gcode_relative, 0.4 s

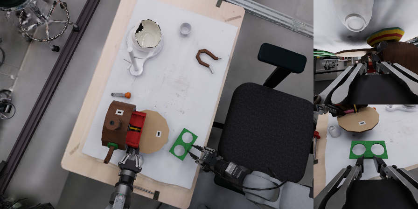R 247 -284 60, 70 7 -71, 9 -100 0, 29. L 441 -161 72, 38 -80 -47, 91 42 3, 9. Camera 399 -233 1037, 8 -11 -99, -78 -62 1

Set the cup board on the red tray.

T1 G91 G1 X10.0 Y-0.7 Z17.7 A0.0 B0.0 C3.4 S0.0
T2 G91 G1 X0.0 Y0.0 Z0.0 A0.0 B0.0 C0.0 S0.0
